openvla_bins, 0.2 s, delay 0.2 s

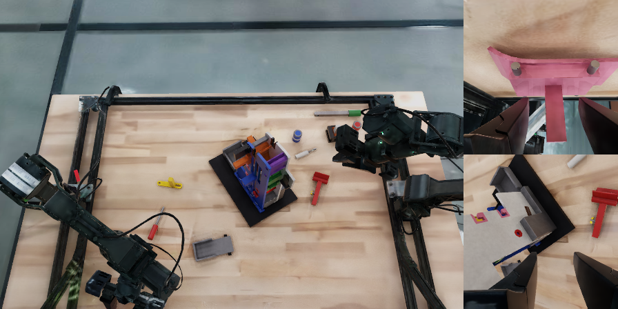R 262 15 899, -56 23 80, 80 39 45, 28. L -270 395 920, -31 88 36, 94 35 -4, 38. Camera 1041, -1 -43 -90

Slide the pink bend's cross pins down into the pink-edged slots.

128 128 128 128 128 128 90 128 128 128 128 127 129 0
